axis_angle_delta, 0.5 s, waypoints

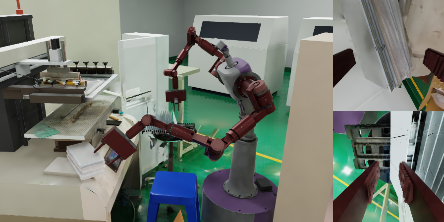R 333 -430 22, -6 0 -100, 99 -11 -6, 26. L 830 434 93, 76 -2 -65, -65 0 -76, 91. Camera 651 1776 822, -10 -93 -34, -99 11 0

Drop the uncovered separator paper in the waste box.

right position: -0.1 -0.2 -0.2; rotation: 0.40 -0.43 0.81 0.5; gripper: 2.6
left position: 0.2 0.9 -1.4; rotation: 0.37 -0.73 -0.57 0.3; gripper: 9.2
